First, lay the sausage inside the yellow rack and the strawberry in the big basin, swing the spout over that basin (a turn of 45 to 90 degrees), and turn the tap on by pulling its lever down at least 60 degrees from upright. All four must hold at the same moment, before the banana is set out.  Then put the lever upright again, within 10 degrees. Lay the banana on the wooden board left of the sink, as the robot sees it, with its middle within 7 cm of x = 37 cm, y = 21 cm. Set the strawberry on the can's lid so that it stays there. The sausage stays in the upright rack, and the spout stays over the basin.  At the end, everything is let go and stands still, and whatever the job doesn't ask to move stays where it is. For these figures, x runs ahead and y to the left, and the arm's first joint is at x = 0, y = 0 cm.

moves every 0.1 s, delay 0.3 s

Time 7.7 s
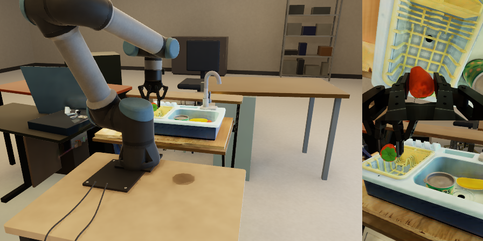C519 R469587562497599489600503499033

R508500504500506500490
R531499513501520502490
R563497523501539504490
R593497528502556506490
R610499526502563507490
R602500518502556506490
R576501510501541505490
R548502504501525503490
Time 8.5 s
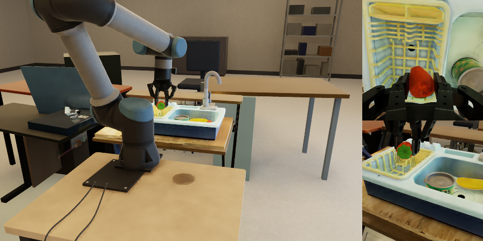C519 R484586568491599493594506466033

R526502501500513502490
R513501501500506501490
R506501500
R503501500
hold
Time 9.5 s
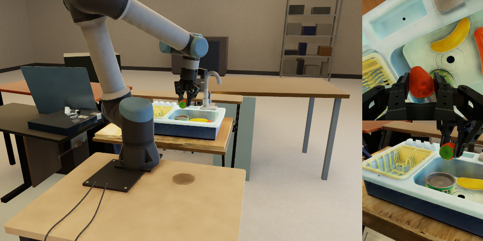C519 R503586570485599498576510435033

R500512501
R500514501
R500519501501502500490
R500521502
R500520501
R499522501501502501490
R499523501
R499521500500502501490
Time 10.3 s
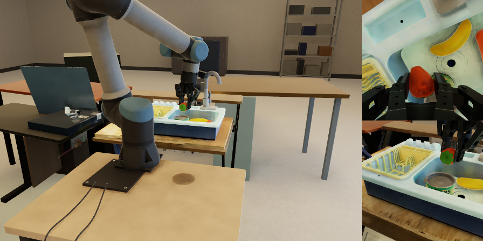C519 R504591571485599499575511434033

R498522500
R498523500
R497521499
R496522499
R495522499
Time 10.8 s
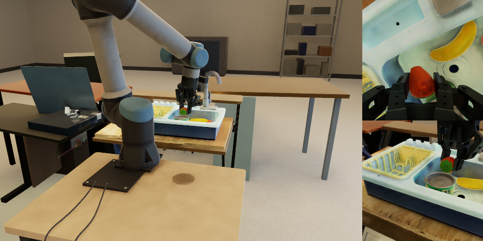C519 R504597572485599500574511433033

R495521499
R495518499
R495514499
R496510499
R496506499
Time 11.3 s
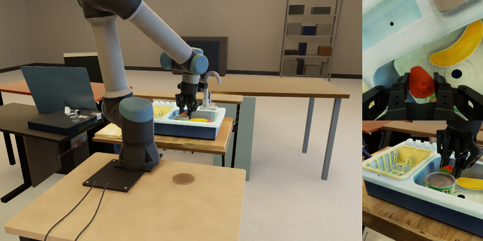C519 R504603572485599500573511433033

R497504499
R497503500
R497502500500501501515
R497502500500501501515
R498501500500501501515
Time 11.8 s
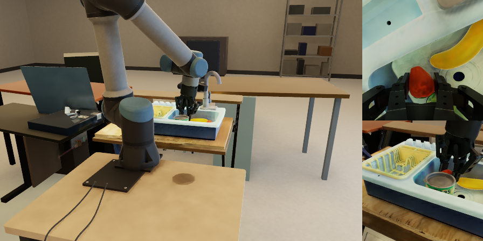C519 R503605572485599500573511433033

R499500499500500500515
R500500499500500500515
hold
hold
hold
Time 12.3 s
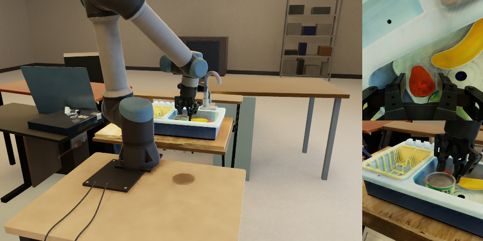C519 R503605572484599500573512432048

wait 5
R501494501
R502488501
R502486501
R503482501
R504480501
R504481501
R504480500500499498491
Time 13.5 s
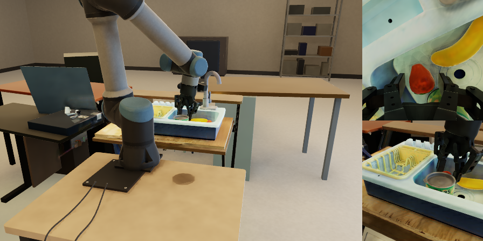C519 R503602571484599500573512433048

R504478500500497497491
R504481500499497497491
R503485500500497497490
R502490501500498498495
R501494501
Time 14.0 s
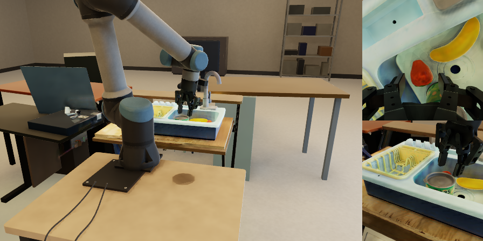C519 R504597571485599500574511433044

R500497502
R500498502
R500498502
R500499502
hold
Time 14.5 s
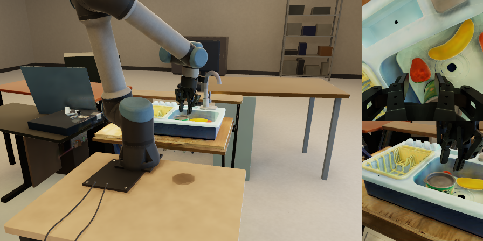C519 R504595571487599499575509435038

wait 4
R506502496500498498500
R520506486499492491500
R538510472498484483500
R553512457495477475500
R561510446492473471500
R559507442489473471500
R548503449489478476500
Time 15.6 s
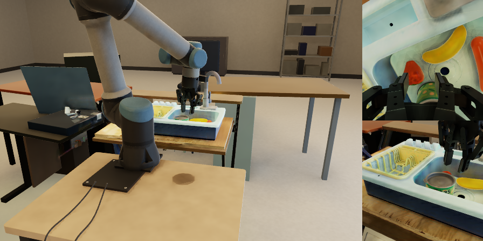C519 R510596568496600498581502441038

R532501463491485483500
R518500476494492490500
R508500486497496495500
R503501492498498498500
R501501495
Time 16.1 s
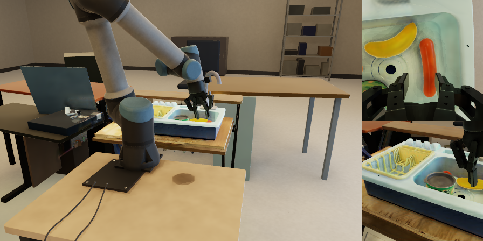C519 R525597554523597491589475462038

R500502497
R499502498
R499501498
hold
hold
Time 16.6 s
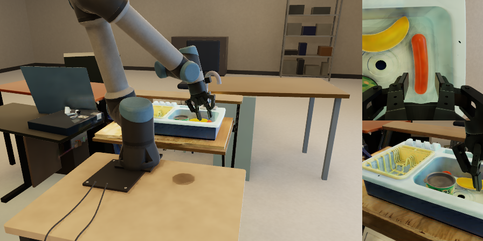C519 R526597552525596490589473464038

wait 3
R502505501
R503511501
R505516501
R505520500
R506522499
